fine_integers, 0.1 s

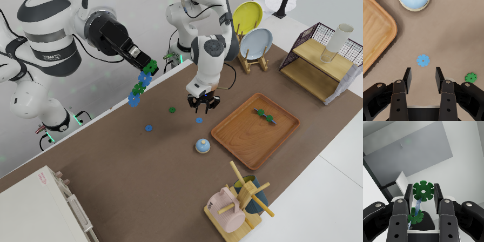R 570 -201 634, 100 5 6, -4 -40 92, 32. L 454 99 95, -2 -6 -100, -69 -72 6, 42. Camera 877 -376 957, -42 36 -83, 65 76 -1
56989,-20127,63423,14358,9896,15760,3206,45366,9886,9471,28551,-11409,119,4196

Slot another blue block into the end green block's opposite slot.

56213,-20407,63495,15827,8762,17310,0,44276,10187,5185,28699,-12843,24,4139
